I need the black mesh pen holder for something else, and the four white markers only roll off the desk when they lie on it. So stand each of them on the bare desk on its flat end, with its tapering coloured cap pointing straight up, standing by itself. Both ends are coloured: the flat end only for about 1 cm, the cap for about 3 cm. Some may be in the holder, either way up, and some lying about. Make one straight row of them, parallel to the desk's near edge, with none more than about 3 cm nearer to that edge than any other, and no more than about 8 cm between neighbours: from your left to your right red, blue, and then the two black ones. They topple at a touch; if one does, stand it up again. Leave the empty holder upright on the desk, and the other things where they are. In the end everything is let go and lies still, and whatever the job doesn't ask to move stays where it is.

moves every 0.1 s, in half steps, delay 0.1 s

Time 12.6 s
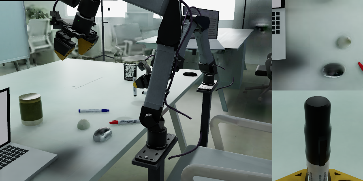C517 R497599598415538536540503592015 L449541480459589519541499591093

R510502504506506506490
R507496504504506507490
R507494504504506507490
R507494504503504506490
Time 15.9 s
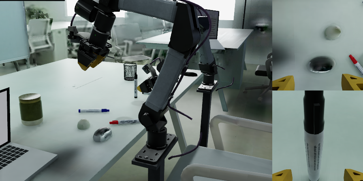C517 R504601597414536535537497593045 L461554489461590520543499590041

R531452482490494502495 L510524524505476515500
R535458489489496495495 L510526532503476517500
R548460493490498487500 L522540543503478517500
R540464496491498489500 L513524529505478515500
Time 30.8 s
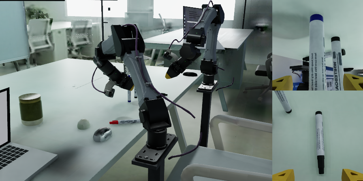C517 R537590602433570525535500594041 L492600583557571540442500581044

R406518473493492502500 L464428477511492505500
R425526497492492503500 L458402468512498514495
R447534518490490502500 L457388461512504520495
R469538526492490500500 L463396461507508521500
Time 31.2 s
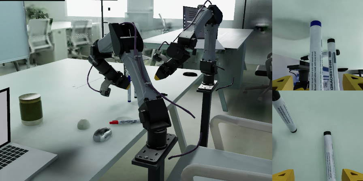C517 R524592603431568525536502593041 L487596579555572542439500579042

R492558526492490500500 L468402450506514528500
R503566514489490503500 L476410433502522532500
R507562507487490504500 L486422431501522531500
R500556497486492506500 L487428421499526535500
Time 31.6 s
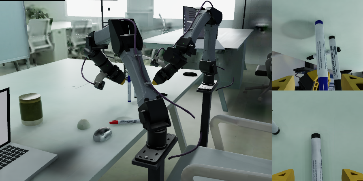C517 R523601610432569526535500594041 L482589573550578538444496582040

R491552489486494506500 L491438411498528540500
R493548487487494504500 L494448419499524535500
R498552490493494496500 L501462409496524535500
R500550492497494492500 L501474404492526537500
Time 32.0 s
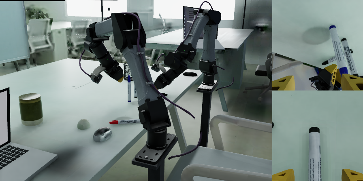C517 R523607610429567523534503594041 L481583562541586531454490589040

R500544492498496490500 L500480417494524533500
R503542494500496489500 L500480417495526537500
R500536494498496490500 L501482412495528540500
R497528492496496493500 L503484422496524535500
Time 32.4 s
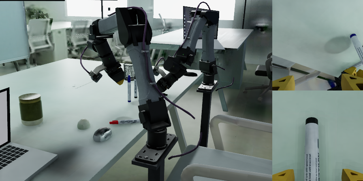C517 R524612611432569525533500594041 L483584550533592520466492594040

R496522490494496494500 L499480426499526538500
R496514487493496496500 L497484425499528541500
R496512487493496496500 L497488436501524537500
R496512487493496496492 L497488439501526540500
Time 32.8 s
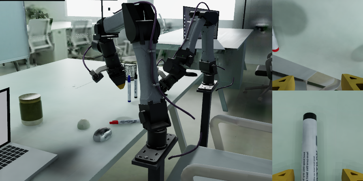C517 R524614611433569525533498594041 L485584536523597511477494597040

R497512489493496496492 L493488446504526540500
R497512492494498497484 L495492445502526538500
R498506493496498499484 L491486466505520532500
R499504496497498500484 L487486476505518530500
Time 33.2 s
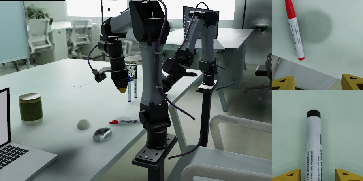C517 R523615610433571523532500595024 L487585525512599505488496599040

R499500499500500500487 L488488480505516527500
R501500501500500500490 L490490476506516525500
R501502504500500500490 L490488479508514524500
R501502501500500500494 L490484485508512524500
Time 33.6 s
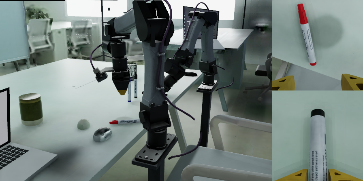C517 R523615609433571522532501595015 L487585520505600503494498600040

R503502503501500499494 L488486489507512521500
R503502503503500500494 L490488490506512520500
R503502503 L490488487506510520500
R503502503 L490488490506510520500
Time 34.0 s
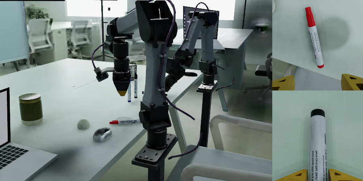C517 R523615609433571521532501595015 L487585517501600501498499600040

L490486496509508517500
L489486503510506515500
L489486506509506514500
L489486506510506513500
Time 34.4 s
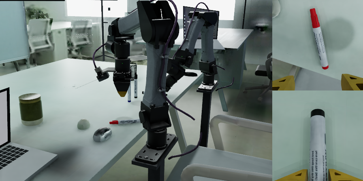C517 R523615609433571521532501595015 L488585516498600501500499600040

L489486506510506513500
L492488506509504511500
R501500504 L493492504504502507500
R501500504 L496498504
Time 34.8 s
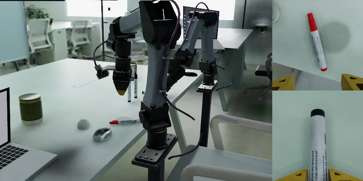C517 R523615609433571522532501595015 L487584516494600504502496600040

R501502504
hold
hold
hold
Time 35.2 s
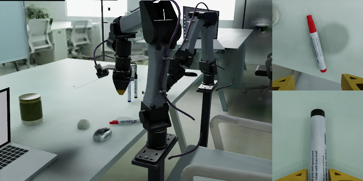C517 R523615609433571522532501595015 L486583516492600504502496600040

hold
R501486501497500503490
R501472501493500507490
R501464501482508499490
R501456499470516491490
R496450493459522485490
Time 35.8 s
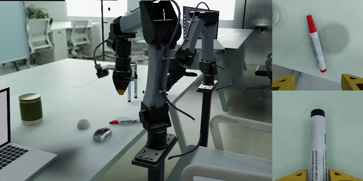C517 R524615611434571522533501594015 L486583516492600504502496600040

R493448487450526480490
R494450486449526475490
R500454486449524473490
R503456486449524473490
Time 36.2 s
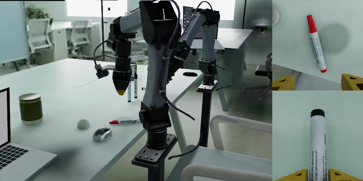C517 R522609611443580517546514588015 L486584516493600504502496600040

R504456484447524471490
R503454483446524473490
R498450482446524473490
R498448482446524473490
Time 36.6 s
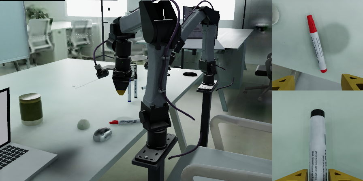C517 R520606612455589508559523577015 L486584516493600504502496600040

R497448480446524473490
R497454480446524473490
R498460482446524470490
R498466482447524468490
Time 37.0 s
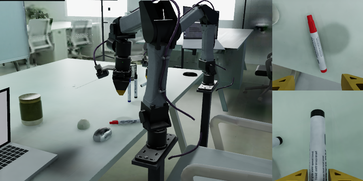C517 R517600613465593493571531562015 L486584516493600504502496600040

R497468480447524466490
R495466479446524467490
R493464479446524467490
R493464479444524468490
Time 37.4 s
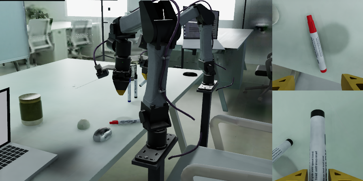C517 R514597614474594479583532546015 L486584516493600504502496600040

R493462479444524468490
R493462479444524468490
R490460479444524468490
R487462479443524470490
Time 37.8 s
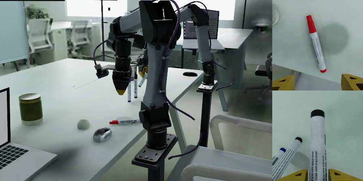C517 R510595615482591464591529528015 L486584516493600504502496600040

R487462479441524469490
R487470479441524469490
R487474479441526469490
R494484477444524468490
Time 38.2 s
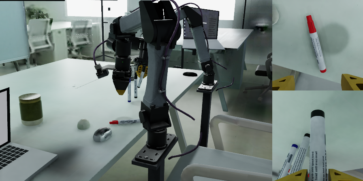C517 R506595616488584448597521511015 L486584516493600504502496600040

R500490475449522470490
R500482475459516477490
R501482476467512482490
R500484477474508486490
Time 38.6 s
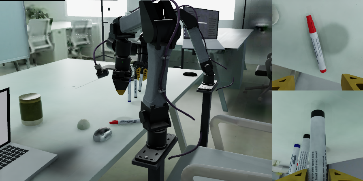C517 R506599616492577437600510500015 L486584516493600504502496600040

R498488482477506489490
R498492484480506489490
R497486486481504490490
R497484486483504492490
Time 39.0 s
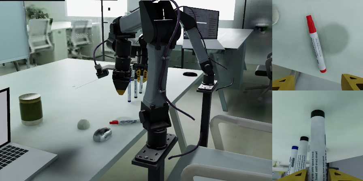C517 R506601615495575435600506498015 L486584516493600504502496600040

R497490486483504492490
R498496487484504490490
R500496489486504489490
R500496489487504490490
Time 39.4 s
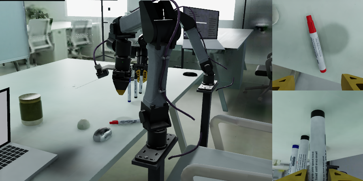C517 R506601614495574433600505498015 L486584516493600504502496600040

R501496490487504490490
R503496491490504490490
R503496491490504490490
R503496491490504490490
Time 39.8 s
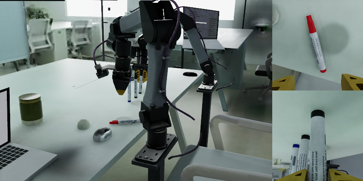C517 R506601614495573432600505498015 L486584516493600504502496600040

R504496493490504490490
R506496494493502493490
R507496496494502494490
R507496496496502493490
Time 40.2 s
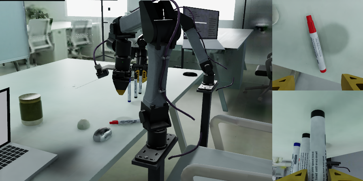C517 R505601613495572430600503496015 L486584516493600504502496600040

R506496497
R506496497
R504496499
R503496500
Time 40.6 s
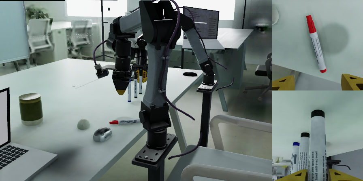C517 R506601613496571429600501496015 L486584516493600504502496600040

hold
hold
R497496500
R497496500
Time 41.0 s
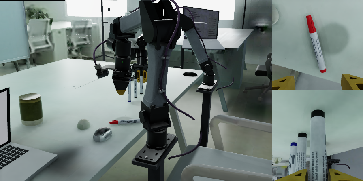C517 R506601613497570429600499496015 L486584516493600504502496600040

R496496501
R496496501
R496496501
R496498501501498504531
R496498501501498504531
R497498500500500503523
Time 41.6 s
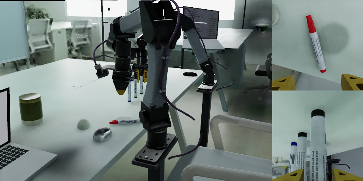C517 R506601613497570429600499496033 L486584516493600504502496600040

hold
hold
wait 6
R499494504501500504500 L509530503503494494500
R499490510500502506500 L517558505504488487500
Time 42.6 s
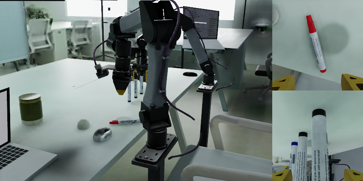C517 R506600613497570429600500496045 L486584516493600504502496600040

R499486513500502506500 L526582505504482482500
R500476520500506508500 L525598500504478476500
R502464524500506511500 L520602502505476474500
R503458523502506513500 L514592505508478477500
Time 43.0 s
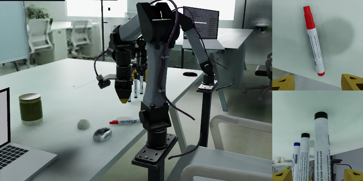C517 R506600615495570429600500494045 L489594517500600505496495600040

R502446530502508516500 L509582506507478481500
R503446531502508516500 L507568504507482484500
R508450532502508513500 L507558501505484486500
R508460524502506510500 L507546496504488490500
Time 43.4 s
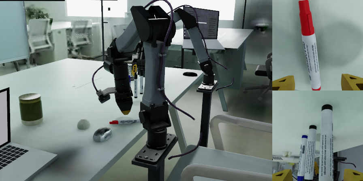C517 R505594619487570430599507489045 L490605518508599509487492599040

R512474511 L510540493498490490500
R514486503 L510538490494494489500
R514490500 L510538487490494487500
R513490501 L511536483488494489500
